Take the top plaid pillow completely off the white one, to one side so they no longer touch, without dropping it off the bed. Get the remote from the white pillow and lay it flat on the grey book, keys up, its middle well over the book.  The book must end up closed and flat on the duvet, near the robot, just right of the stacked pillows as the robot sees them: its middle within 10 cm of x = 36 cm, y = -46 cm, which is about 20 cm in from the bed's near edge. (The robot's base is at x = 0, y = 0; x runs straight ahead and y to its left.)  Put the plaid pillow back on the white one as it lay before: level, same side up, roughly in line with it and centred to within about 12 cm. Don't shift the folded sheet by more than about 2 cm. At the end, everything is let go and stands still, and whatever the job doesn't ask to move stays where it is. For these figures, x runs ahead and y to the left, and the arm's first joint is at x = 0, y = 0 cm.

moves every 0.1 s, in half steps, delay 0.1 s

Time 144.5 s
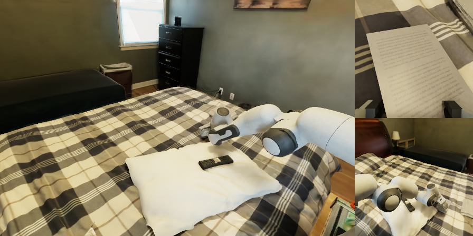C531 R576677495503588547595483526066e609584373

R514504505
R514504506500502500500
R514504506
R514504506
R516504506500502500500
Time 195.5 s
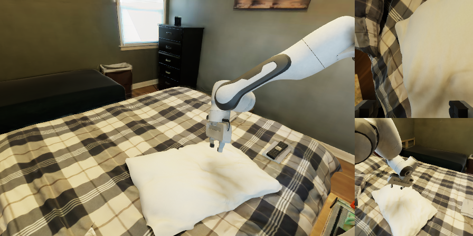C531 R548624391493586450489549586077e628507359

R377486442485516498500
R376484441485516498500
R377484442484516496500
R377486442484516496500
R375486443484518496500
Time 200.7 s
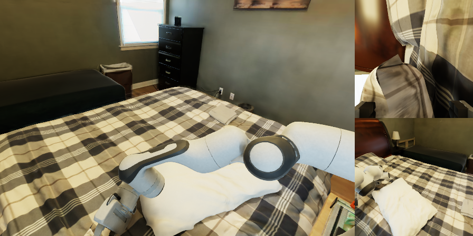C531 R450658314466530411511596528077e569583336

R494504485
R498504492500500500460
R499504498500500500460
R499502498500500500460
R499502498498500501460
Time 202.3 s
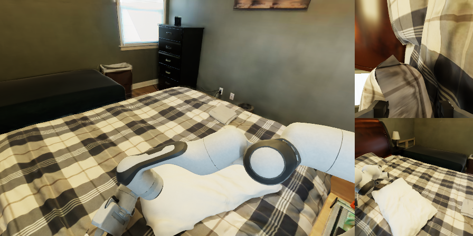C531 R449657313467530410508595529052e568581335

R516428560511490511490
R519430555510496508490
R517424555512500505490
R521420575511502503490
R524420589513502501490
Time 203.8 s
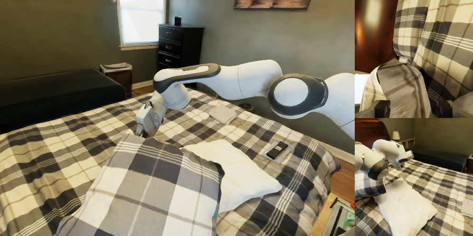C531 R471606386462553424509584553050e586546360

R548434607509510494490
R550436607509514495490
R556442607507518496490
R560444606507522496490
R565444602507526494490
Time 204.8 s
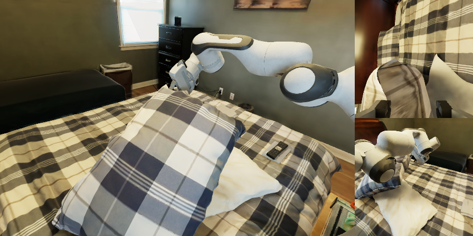C531 R503580440444566449538575555049e602540369

R547498549500514500490
R541496545500512500490
R519490526500506500490
R502490506
R491494496
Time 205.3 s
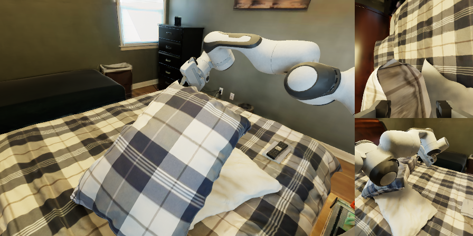C531 R514580451440566455543574551049e607540372

R495494497
R498494501
R499494502
R499494502
hold
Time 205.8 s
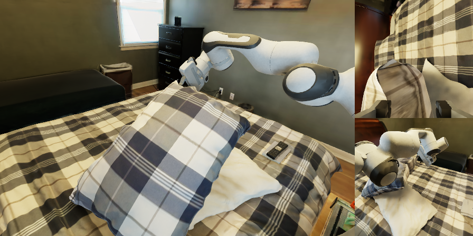C531 R513579451440566454543574551048e607540372

hold
hold
R539504498
R578510497498496501490
R617518497497500503490
R620524498497504503490
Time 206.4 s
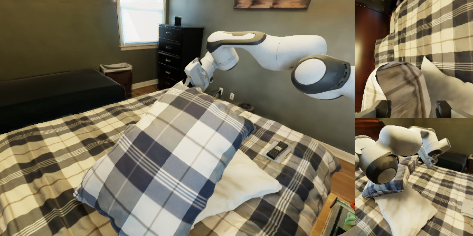C531 R523580451440565453543575550048e613533371

R611542497495512505490
R611550497493516506490
R613564504492516510490
R609572512493514512490
R582584521490510515490
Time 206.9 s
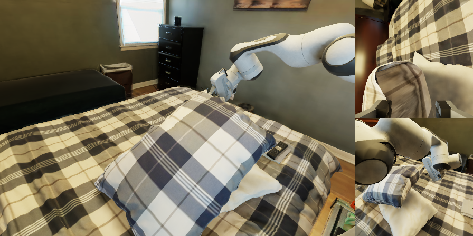C531 R553593452431558457544581539047e630522370

R568594527490504515490
R555606535488500518490
R549608536488500518490
R540604533490500515490
R533598530492500515490
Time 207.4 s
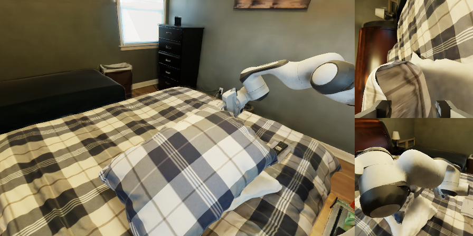C531 R569618458421540453532592524047e638543379

R523588525495500512490
R518584522494502510490
R513572517496508507490
R511562516498512507490
R510552514498516507490
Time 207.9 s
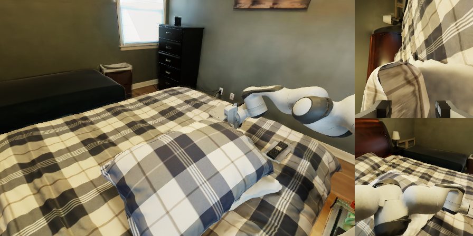C531 R574639463415527454523596514047e638572381

R509550512498518509490
R506530509500512506490
R503510503
R497496503
hold
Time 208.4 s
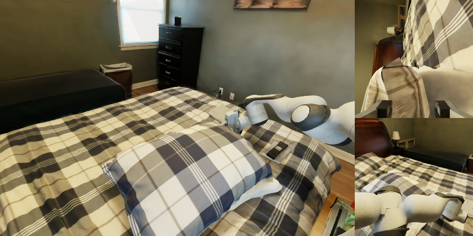C531 R576646464410522461520598510046e640579380

R502504499
R502504499
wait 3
R500504500500500500533
R500506500500500500533
R499506498500500500530
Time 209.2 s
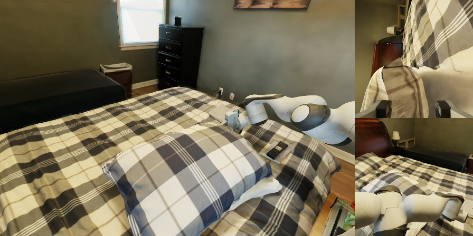C531 R576647465410522462520597511058e640579380

R498502499498500501509
R502500501
R509500504498502499500
R525498510496506499500
R537494515496508499500
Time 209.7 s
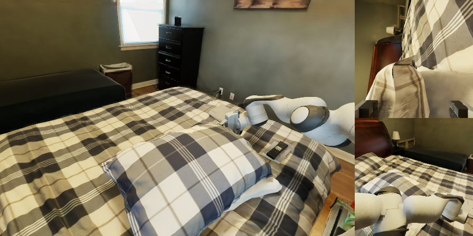C531 R577648465410523463520597511077e640580380

R553484519496510499500
R555480518495512497500
R546450510500510484500
R536424503505508472500
R525396493510506460500
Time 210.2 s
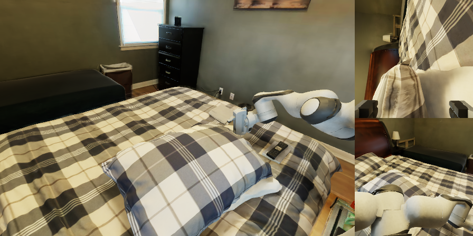C531 R590642470409530471529595510077e647568380

R524394489509506458500
R527404486509508458500
R530402490509508458500e464366452
R516442491504504476500e473424468
R500484494498502494500
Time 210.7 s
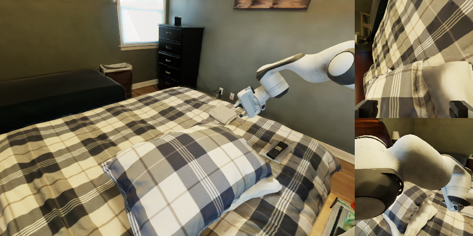C531 R597615469426564480561577518077e645528374

R499522498495504504500
R507512502
R499486502
R496490499
R499504498
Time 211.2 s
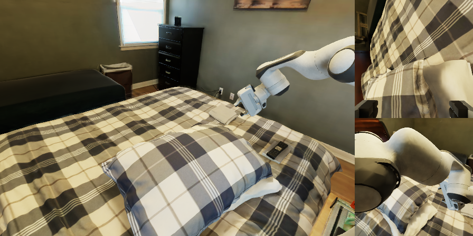C531 R597615469426564480562576517077e644525373

R504504499
hold
hold
hold
hold
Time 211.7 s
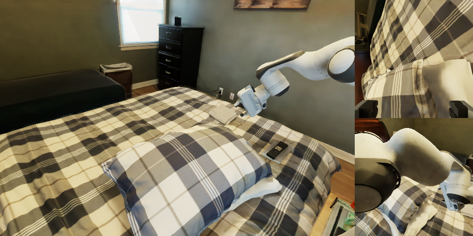C531 R598615469426564480562577516077e644525373

hold
hold
hold
hold
hold
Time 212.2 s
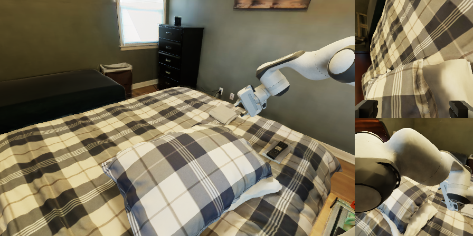C531 R598615468426564480562577516077e644525373

hold
hold
hold
hold
hold
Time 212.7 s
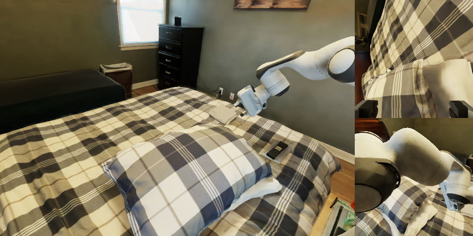C531 R597615468426564480562577516077e644525373

done
